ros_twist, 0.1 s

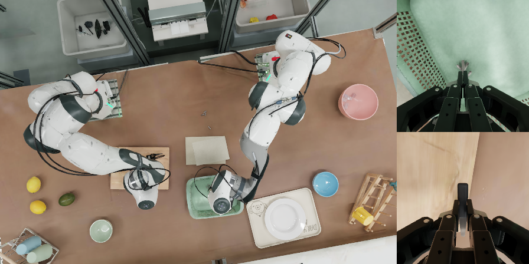R 335 -260 68, -57 2 -82, -82 1 57, 12. L 564 30 57, -4 -4 -100, 91 -41 -2, 4. Camera 344 -4 1380, -7 1 -100, 18 98 0

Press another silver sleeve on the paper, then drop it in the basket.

right_twist: {linear: {x: 0.000, y: 0.000, z: 0.000}, angular: {x: 0.00, y: 0.00, z: 0.00}}
right_gripper: {position: 0.000}
left_twist: {linear: {x: -0.065, y: 0.004, z: 0.093}, angular: {x: 0.27, y: -0.09, z: -0.21}}
left_gripper: {position: 0.016}
